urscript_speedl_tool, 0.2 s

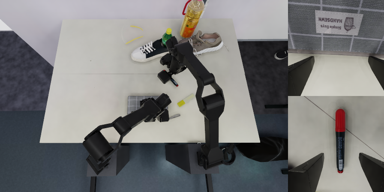R 169 812 380, 1 100 -1, 80 0 60, 54. L 38 848 141, 2 100 1, 100 -2 7, 86. Camera 866, 1 95 30, 100 -1 0

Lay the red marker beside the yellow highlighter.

speedl(in_tool([-0.005, -0.001, 0.098, 0.00, 0.00, -0.05]), a=5) # right
rq_move(95) # right
speedl(in_tool([0.000, 0.000, 0.000, 0.00, 0.00, 0.00]), a=5) # left
rq_move(0) # left
